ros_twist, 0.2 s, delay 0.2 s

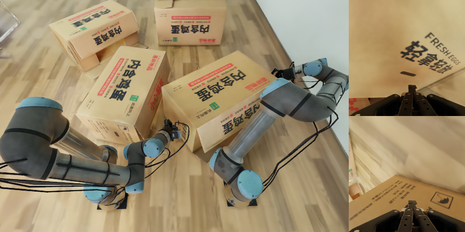R 680 -648 179, 28 69 -66, -72 -30 -62, 0. L 337 -1 176, 72 -26 -64, -69 -17 -70, 0. Camera -182 -19 1060, 56 1 -83, -2 -100 -2

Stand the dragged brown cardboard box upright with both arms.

right_twist: {linear: {x: -0.004, y: 0.011, z: -0.002}, angular: {x: -0.02, y: 0.01, z: -0.01}}
right_gripper: {position: 0.000}
left_twist: {linear: {x: 0.000, y: 0.000, z: 0.000}, angular: {x: 0.00, y: 0.00, z: 0.00}}
left_gripper: {position: 0.000}
